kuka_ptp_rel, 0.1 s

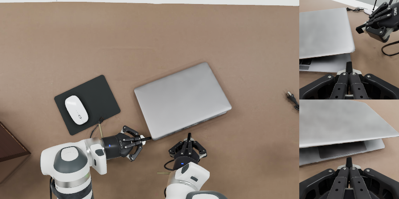R joints -32 -23 77 -150 -55 153 88, 406 -135 57, 68 -25 -69, 4 -93 38, 0. L joints -44 7 10 -146 -118 125 141, 399 16 44, 17 -92 -36, -94 -26 21, 0. Camera 454 20 879, 11 -2 -99, -1 -100 1

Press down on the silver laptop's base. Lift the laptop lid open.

R: PTP_REL {A1 -1.47, A2 0.20, A3 1.25, A4 0.41, A5 -0.44, A6 0.05, A7 0.32}
L: PTP_REL {A1 -0.20, A2 0.77, A3 -0.20, A4 0.63, A5 -0.53, A6 0.04, A7 0.20}
L: GRIP(0.0)
